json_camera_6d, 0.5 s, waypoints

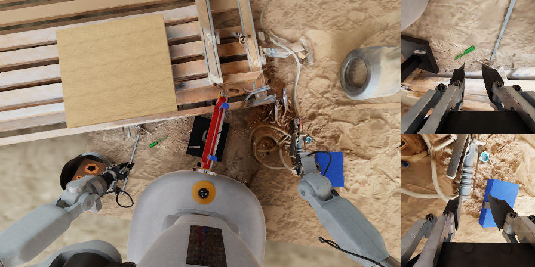R 472 130 1070, 32 -17 93, 92 -19 -35, 40. L -310 134 1052, 33 -29 90, -94 -19 28, 25. Camera 1233, 0 -8 -100
{"right": {"position": [0.472, 0.130, 1.070], "rotation": [-0.239, -0.966, -0.098, 0.918, -0.192, -0.348], "gripper": 0.040}, "left": {"position": [-0.310, 0.134, 1.052], "rotation": [-0.089, 0.939, 0.332, -0.941, -0.189, 0.282], "gripper": 0.025}}

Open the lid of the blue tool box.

{"right": {"position": [0.557, 0.178, 1.141], "rotation": [0.016, -0.996, 0.086, 0.816, -0.037, -0.577], "gripper": 0.041}, "left": {"position": [-0.362, 0.162, 1.166], "rotation": [-0.275, 0.915, 0.294, -0.961, -0.261, -0.089], "gripper": 0.026}}
